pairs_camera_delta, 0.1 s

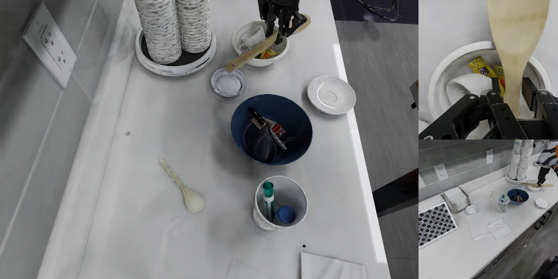R 173 -274 709, 2 46 89, 65 67 -36, 32. Camera 573, 0 -45 -89

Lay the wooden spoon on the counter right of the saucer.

position x=+2 y=+1 z=+1 rotation rx=+0.6 ry=-0.7 rz=+0.4 grip=-32
